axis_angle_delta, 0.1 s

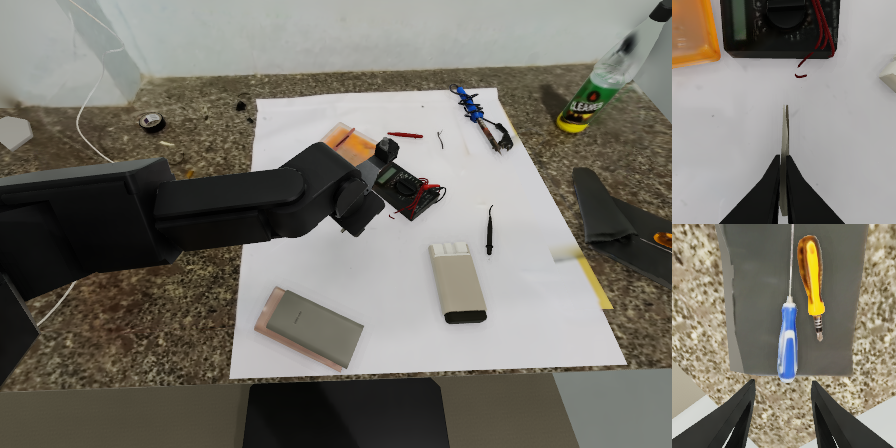R 388 -673 86, 12 16 -98, 82 -58 0, 44. L 488 -10 80, 26 -28 -93, -73 -68 0, 4. Base. Camera 219 26 516, 50 0 -87, 0 -100 0

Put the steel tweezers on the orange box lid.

right position: 0.0 0.0 0.0; gripper: 4.5
left position: 1.0 -0.4 0.5; rotation: -0.39 0.04 -0.92 2.3; gripper: 0.0
base: 0.0 0.0 0.0
